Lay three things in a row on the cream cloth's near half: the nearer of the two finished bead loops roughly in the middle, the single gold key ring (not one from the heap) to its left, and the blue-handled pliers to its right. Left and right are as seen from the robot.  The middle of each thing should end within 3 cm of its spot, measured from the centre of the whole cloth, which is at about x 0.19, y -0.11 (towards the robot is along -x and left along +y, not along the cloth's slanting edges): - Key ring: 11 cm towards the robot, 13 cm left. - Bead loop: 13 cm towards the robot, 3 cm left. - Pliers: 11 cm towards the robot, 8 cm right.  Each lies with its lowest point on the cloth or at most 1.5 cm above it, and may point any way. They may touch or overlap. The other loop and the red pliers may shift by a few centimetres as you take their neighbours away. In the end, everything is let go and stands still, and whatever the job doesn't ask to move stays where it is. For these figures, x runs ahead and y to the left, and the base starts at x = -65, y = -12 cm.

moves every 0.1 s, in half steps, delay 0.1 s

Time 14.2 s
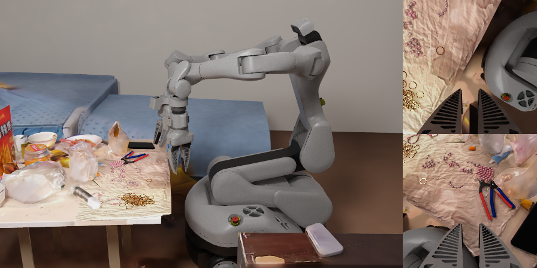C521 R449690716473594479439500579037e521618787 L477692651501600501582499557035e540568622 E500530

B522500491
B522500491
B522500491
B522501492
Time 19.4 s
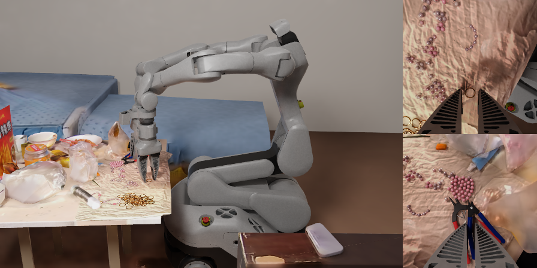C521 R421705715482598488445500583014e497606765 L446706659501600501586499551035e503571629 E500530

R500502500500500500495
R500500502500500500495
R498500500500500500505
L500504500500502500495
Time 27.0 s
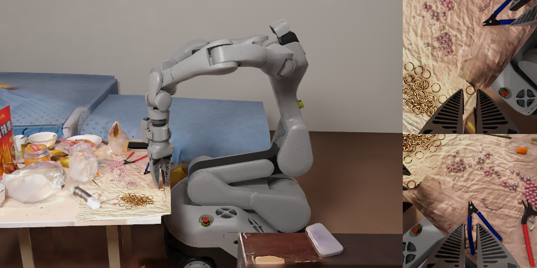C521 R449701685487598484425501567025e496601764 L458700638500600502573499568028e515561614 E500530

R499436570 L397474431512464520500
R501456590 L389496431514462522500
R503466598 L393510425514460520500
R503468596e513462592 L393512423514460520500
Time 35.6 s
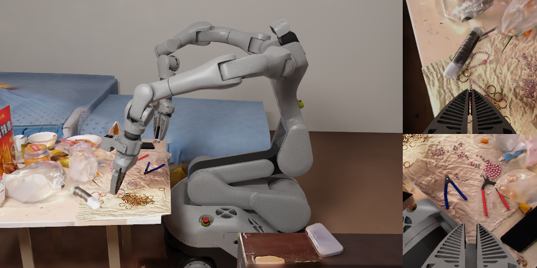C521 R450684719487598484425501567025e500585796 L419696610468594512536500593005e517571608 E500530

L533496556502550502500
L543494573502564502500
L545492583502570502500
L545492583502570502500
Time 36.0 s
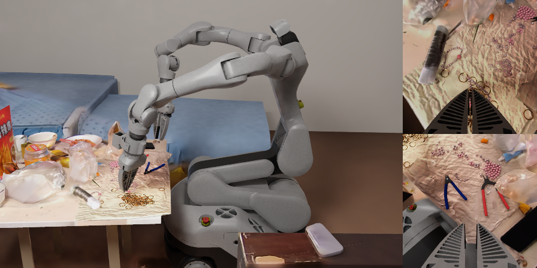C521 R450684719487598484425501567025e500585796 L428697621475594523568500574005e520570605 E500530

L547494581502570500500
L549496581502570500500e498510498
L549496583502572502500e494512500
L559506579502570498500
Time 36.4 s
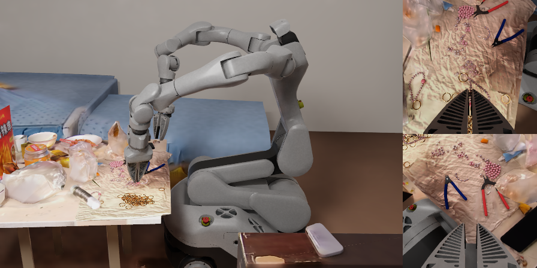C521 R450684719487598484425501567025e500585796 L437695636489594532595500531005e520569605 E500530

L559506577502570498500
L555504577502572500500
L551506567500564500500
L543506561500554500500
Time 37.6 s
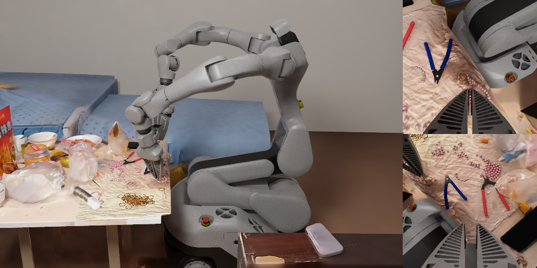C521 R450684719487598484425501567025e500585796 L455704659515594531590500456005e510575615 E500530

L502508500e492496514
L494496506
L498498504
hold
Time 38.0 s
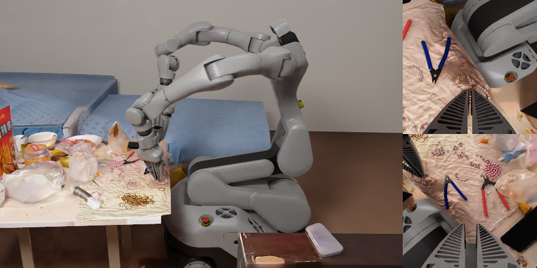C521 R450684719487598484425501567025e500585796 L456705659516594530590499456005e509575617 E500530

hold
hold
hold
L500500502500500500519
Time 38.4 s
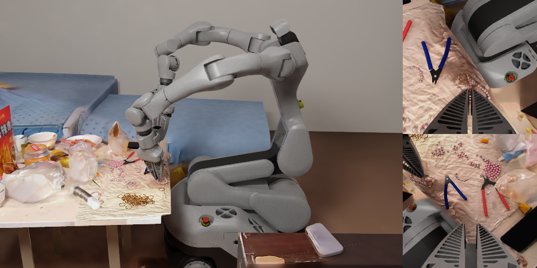C521 R450684719487598484425501567025e500585796 L456705659516594531590500455005e509575617 E500530

L500500502500500500519
L500500500500500500512
hold
hold
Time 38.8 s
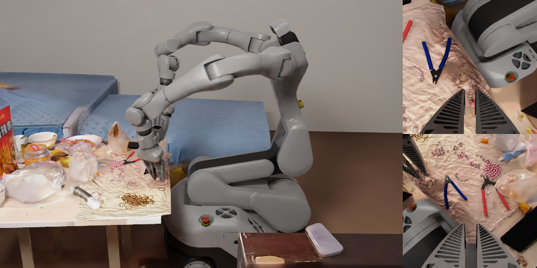C521 R450684719487598484425501567025e500585796 L456705659516594531590500455023e509574617 E500530

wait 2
L500476500
L500452500
L514428476
L533414454
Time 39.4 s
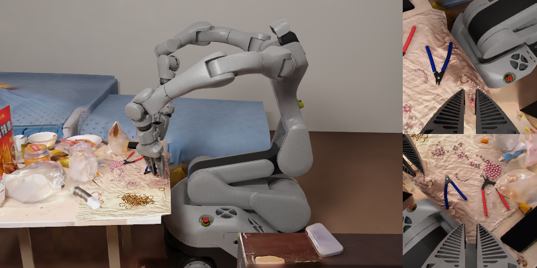C521 R450684719487598484425501567025e500585796 L457699659516594531589500455023e512571614 E500530

L545426432
L553444419
L549458427
L539464442e552478467
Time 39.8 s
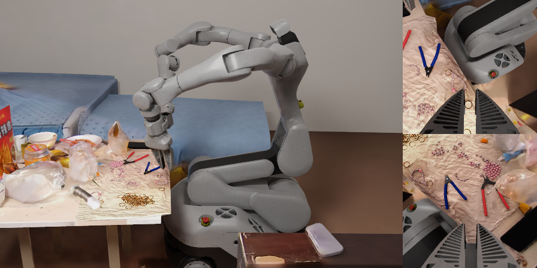C521 R450684719487598484426501567025e500585796 L467686645516594530589499455023e524564604 E500530

L528474458e534478484
L510470476
L506480486
L508492488
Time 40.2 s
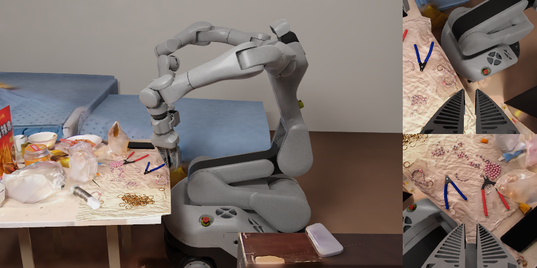C521 R450684719487598484425501567025e500585796 L473682637515594531590500456023e532561599 E500530

L504498494e496488508
L502500498e492488510
L492492500
L496496500
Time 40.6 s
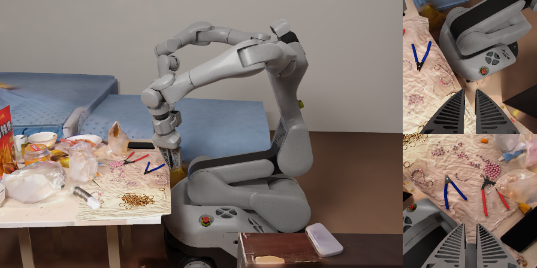C521 R450684719487598484425501567025e500585796 L474682636516594531590499456023e532559599 E500530

hold
hold
hold
hold
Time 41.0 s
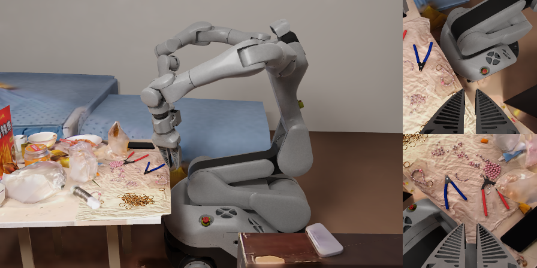C521 R450684719487598484425501567025e500585796 L474681636516594531590500455023e533559599 E500530

hold
hold
hold
hold
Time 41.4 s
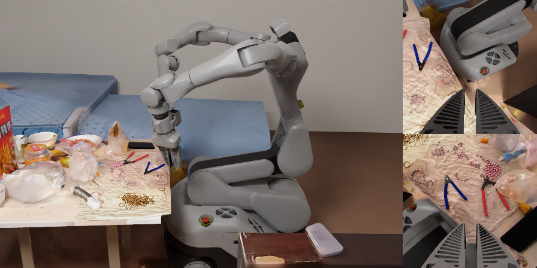C521 R450684719487598484425501567025e500585796 L474681636516594531590500455023e533559599 E500530

hold
hold
hold
hold
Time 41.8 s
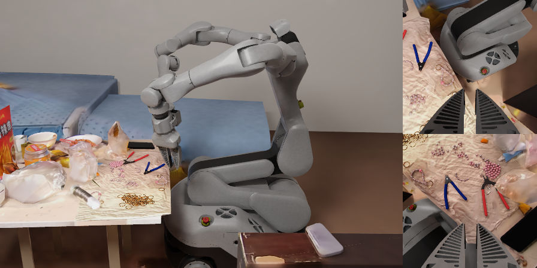C521 R450684719487598484425501567025e500585796 L474681636516594531590500455023e533559599 E500530

hold
hold
hold
hold
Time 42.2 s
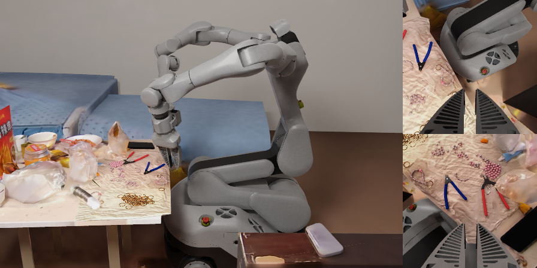C521 R450684719487598484425501567025e500585796 L474681636516594531590500455023e533559599 E500530

done
